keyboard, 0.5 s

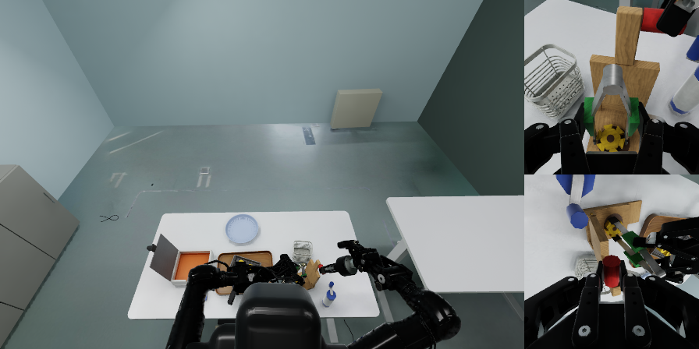R 257 1040 403, -48 85 21, -87 -42 -27, 22. L 164 1097 418, 67 66 34, 45 0 -89, 54. Camera 1239, -1 72 69, 100 2 0

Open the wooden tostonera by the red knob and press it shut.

R> x22 L> a35 r43 w1 q2 x10
